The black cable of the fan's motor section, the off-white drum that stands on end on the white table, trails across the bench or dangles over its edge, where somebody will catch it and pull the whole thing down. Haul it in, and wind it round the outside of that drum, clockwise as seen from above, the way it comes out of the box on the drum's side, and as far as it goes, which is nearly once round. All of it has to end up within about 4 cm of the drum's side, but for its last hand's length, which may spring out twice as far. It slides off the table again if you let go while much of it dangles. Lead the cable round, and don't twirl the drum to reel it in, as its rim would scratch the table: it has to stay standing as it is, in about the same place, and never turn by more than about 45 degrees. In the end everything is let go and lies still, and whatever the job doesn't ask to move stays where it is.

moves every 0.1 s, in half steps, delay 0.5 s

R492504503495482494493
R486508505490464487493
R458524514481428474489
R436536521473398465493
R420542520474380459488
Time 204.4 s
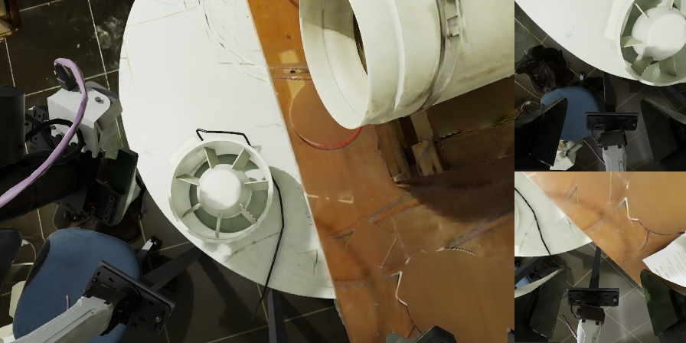C582 R550603204522588543587502452087 L439604264521589540588500453087

R422534516481376454492
R426534508488378451489
R428536507494376452493
R429544506497376452489
R432546506499376453492
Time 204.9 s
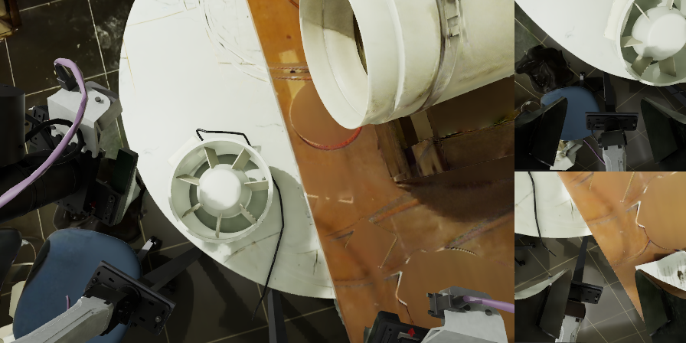C582 R539610208510592538600491497071 L439604264521589540588500453087

R431552505504376452488
R430556503508374454492
R430562500513374455489
R427566500515374456493
R428582494516376458495
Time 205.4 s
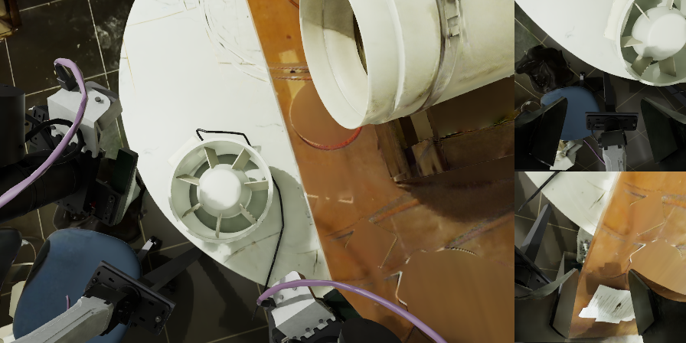C582 R520622208500594533566475571054 L439604264521589540588500453087

R428594492514378459500
R444614482500390460500
R453624478488402461500
R474626479468430461500
R491626479453452458500
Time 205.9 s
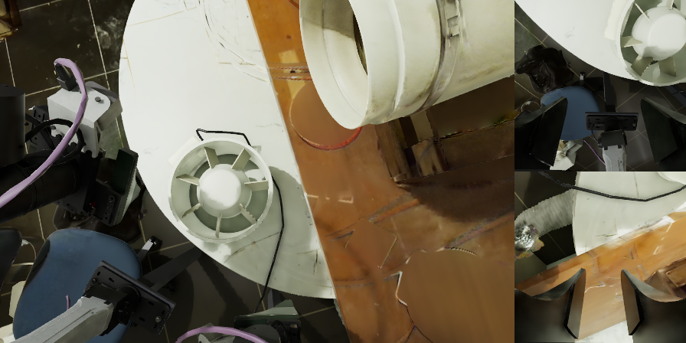C582 R505638204495595531493469595041 L439604264521589540588500453087

R504610489447474460500
R513596490447488460500
R514568499459494469500
R508548511469498476500
R510528510480498483500
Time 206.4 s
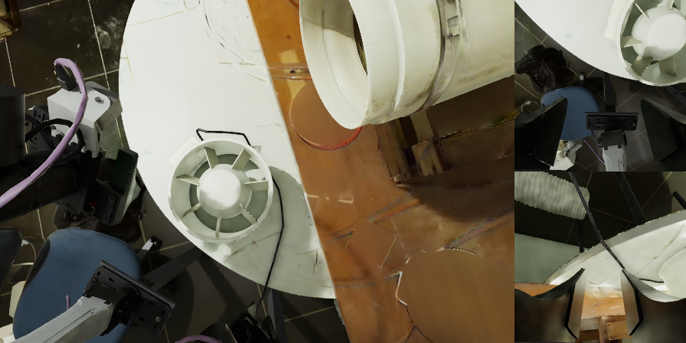C582 R494664196500599513433491573040 L439604264521589540588500453087

R512516506485498486500
R514502502492498489500
R514496499494498492500
R516492498494498492500
R515490496494498492500
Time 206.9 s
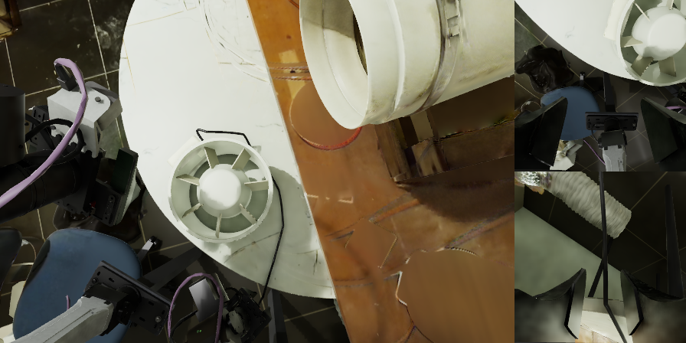C582 R495684194521596480430529565040 L439604264521589540588500453087

R515490496494498492500
R515490496494498492500
R515492494494498492500
R516494488494498492500
R514494485492498493500
R510496487494498495500
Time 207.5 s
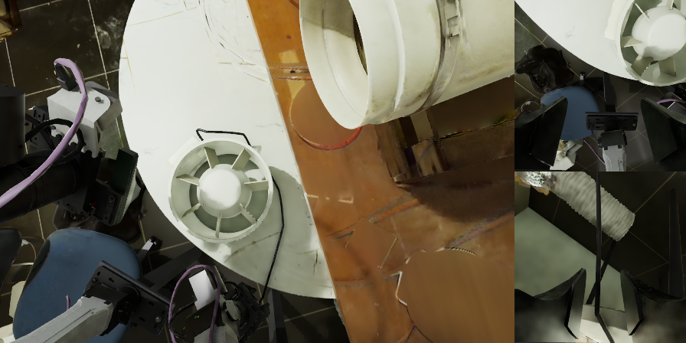C582 R494687195523595477431532565040 L439604264521589540588500453087

R506496491
R502498496
hold
hold
hold
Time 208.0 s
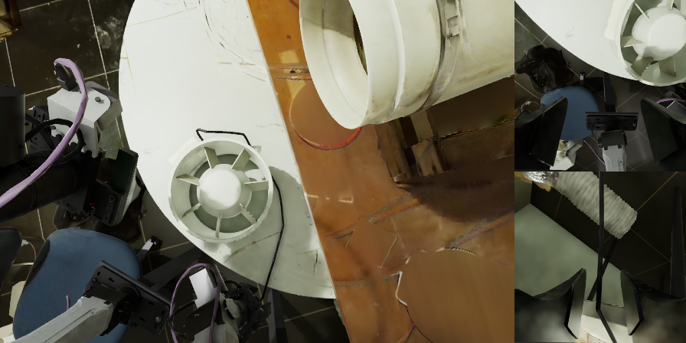C582 R496686195526594476431535563040 L439604264521589540588500453087

hold
R498502501501500502469
R498502501501500502469
R498502501500500500481
hold
hold
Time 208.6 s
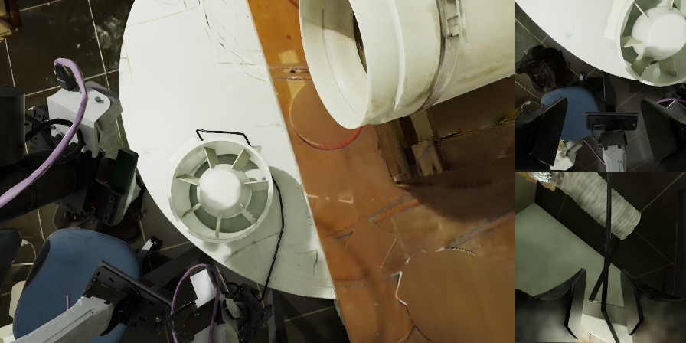C582 R496685194527593475431537563040 L439604264521589540588500453087

hold
hold
R498500501501500502492
R498500501501500502492
hold
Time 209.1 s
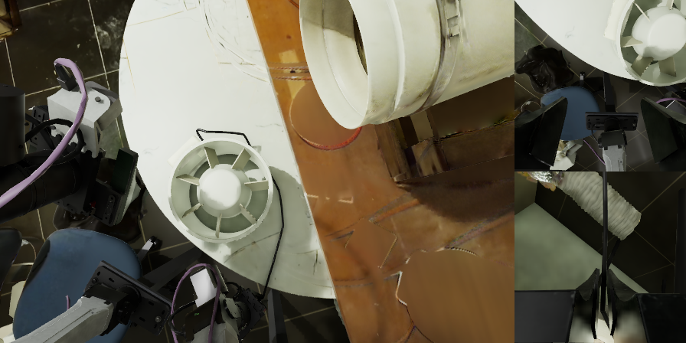C582 R497686194527593475431537562008 L439604264521589540588500453087

hold
hold
hold
hold
R489498506510512507496
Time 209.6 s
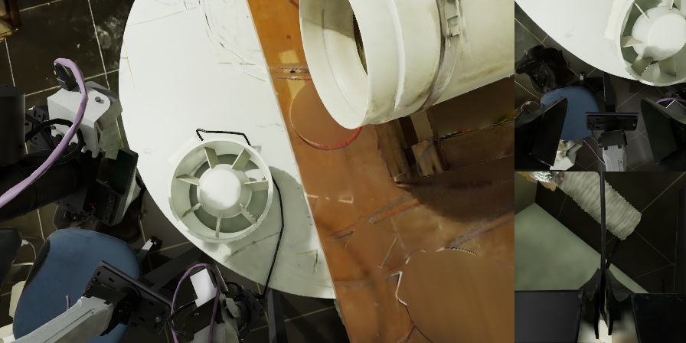C582 R497686194527593475431537563004 L439604264521589540588500453087

R478496511518524514496
R460482523534540532496
R443470531548554547496
R432458536552560559496
R424454542551562567496
R420454550547566572496
R418450557545568576496
R414446565542572581496 L502518503493490490490
R413442571538572587496 L504536505484482479490
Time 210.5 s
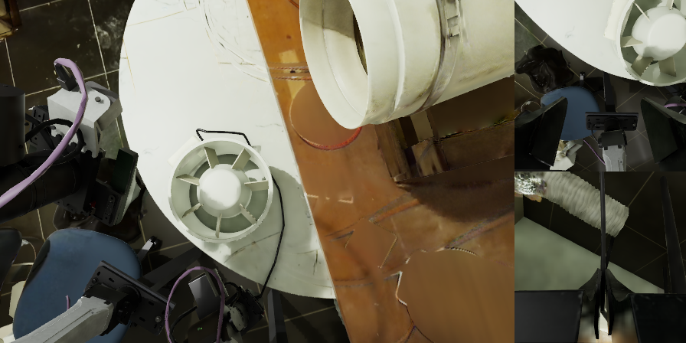C582 R492682197512598487438518576004 L439604264521589540588500453087

R413436574534572592496 L492582503466468475483
R412430576531570594496 L484612502452460473489
R413426574528564597497 L486628501447458473483
R414422572524558597496 L492630503447458470489
R418422570520550593496 L500628503449452463483
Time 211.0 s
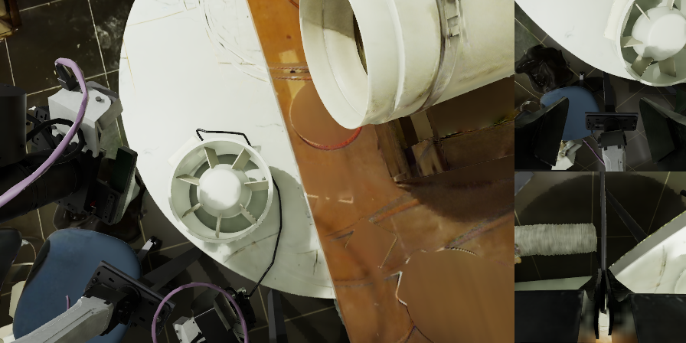C582 R481673205473594521478473594004 L439607265521590538590497456078

R421418568518544590496 L501622502453446458489
R423426564513540583496 L504612495458444454484
R429436559506540578497 L507604492459444453490
R435456554496544571496 L515592486464448452493
R440466550490548566496 L520582487465450454500
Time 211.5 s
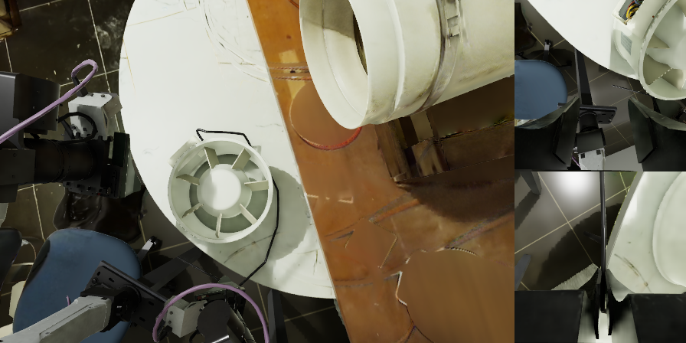C582 R470668213450573546530465589004 L432632264525596512596476488053

R449474546488550557496 L524564485469452453500
R458478544489550548496 L524548485472450453500
R465472539496538538496 L520530480477458460500
R468466537505526529496 L517518477477466467500
R471454537513514523497 L516504485485480476500
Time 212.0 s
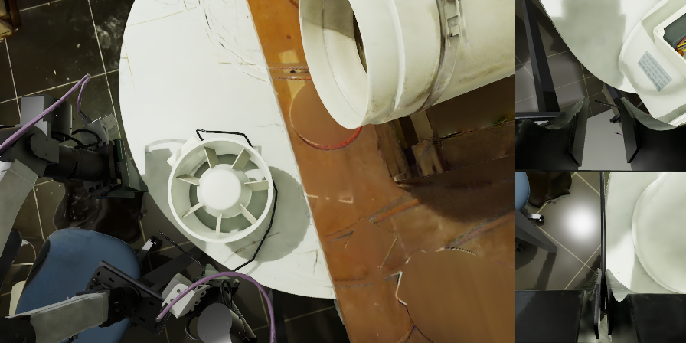C582 R462665220442557558563486576004 L429656261544590498586459530037

R471450537516508521496 L517494490488488481500
R471448537517506520497 L517490492491492484500
R472450536519504518497 L517490490491494484500
R473452533519504518497 L516490488489494486500
R473452533519504518497 L515490486490494487500
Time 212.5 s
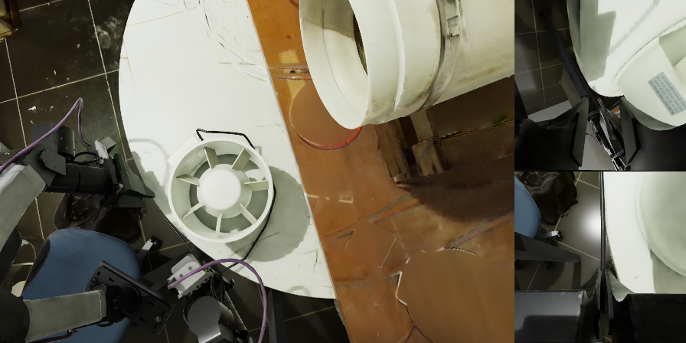C582 R459669221448560561578503562004 L429665257558581500569451554037

R476454531519502516496 L512492486490494487500
R481460527517502512497 L509494486491496492500
R486470521513500508496 L507494490494498495500
R491480514509500506497 L506496491493500498500
R495490506505500504496 L504496492
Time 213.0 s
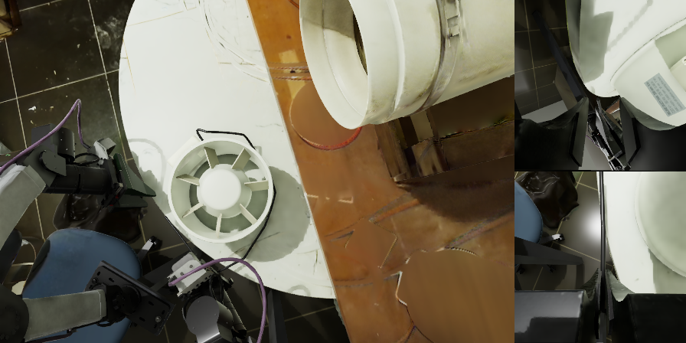C582 R458668222448557563579505561004 L430665258561580501566449555037

R498496501 L501498494
hold
R502504496
R502504496
R502504496
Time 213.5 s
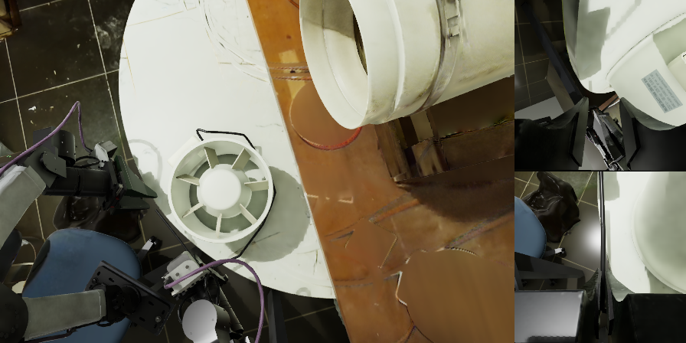C582 R455663226445550567579505561004 L431664257564577500563448558037

R502504496
R502504496
R502504496
R503504498
R503504498
R502504496
R503504498
R503504498
R502504496
R502504496 L498502504505498506500
R502504496 L499502506507498510500
R503504498 L504496499516498518500
R502504496 L509490496524498525500
R502504496 L516482488531500527500
R502504496 L516480488534498525500
R502504499 L513488488530498520492
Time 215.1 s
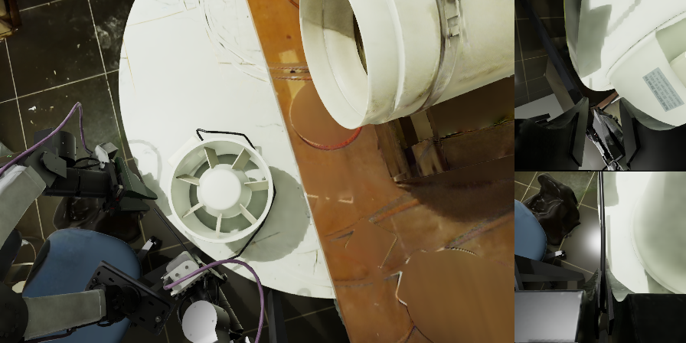C582 R455662226445549568579505561004 L431664256564577499562450560037

L513494488528498517492
L510498493521500511489
L506498495517502510493
L501502504515502506500
L498504507512500506500
